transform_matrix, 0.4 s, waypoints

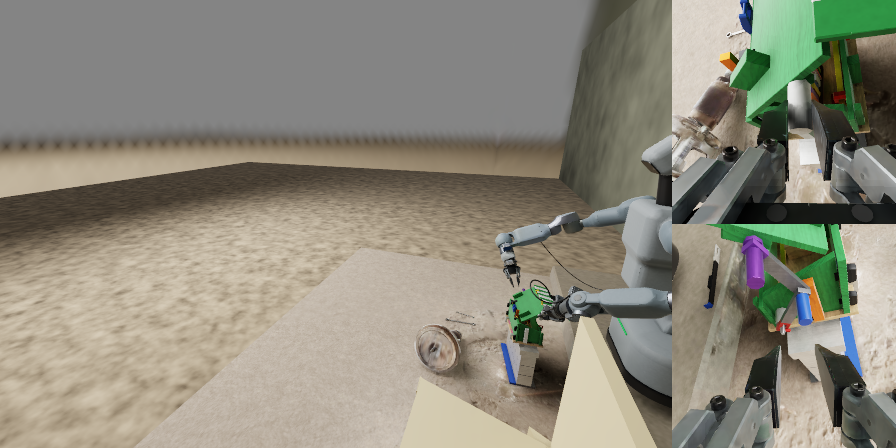R 482 -171 348, -31 69 -66, 94 14 -30, 24. L 388 198 379, 36 -66 -66, -92 -13 -37, 15. Camera 602 1836 1219, 44 -86 -28, -89 -45 0
right matrix: 0.120 0.944 -0.309 0.482 0.711 0.135 0.690 -0.171 0.692 -0.302 -0.655 0.348; gripper: 0.024
left matrix: -0.156 -0.920 0.359 0.388 -0.737 -0.133 -0.662 0.198 0.657 -0.368 -0.658 0.379; gripper: 0.015

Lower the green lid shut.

right matrix: 0.121 0.944 -0.308 0.485 0.728 0.126 0.674 -0.188 0.675 -0.306 -0.672 0.349
left matrix: -0.289 -0.819 0.497 0.375 -0.754 -0.125 -0.645 0.196 0.590 -0.560 -0.581 0.359; gripper: 0.000
